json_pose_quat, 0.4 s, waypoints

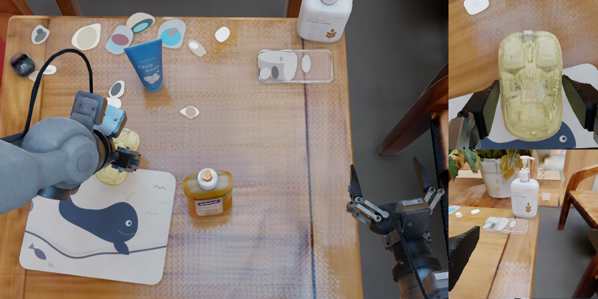R 424 -212 203, 96 13 -25, 13 -99 -1, 100. L 471 230 81, 25 -8 -96, -31 -95 -1, 59. Camera 153 39 1150, 29 0 -96, 0 -100 0
{"right": {"position": [0.424, -0.212, 0.203], "rotation": [0.043, -0.790, -0.051, -0.609], "gripper": 0.100}, "left": {"position": [0.471, 0.230, 0.081], "rotation": [0.018, 0.979, -0.155, 0.132], "gripper": 0.059}}

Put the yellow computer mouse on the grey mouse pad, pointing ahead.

{"left": {"position": [0.388, 0.278, 0.064], "rotation": [0.004, 0.991, -0.024, 0.134], "gripper": 0.018}}
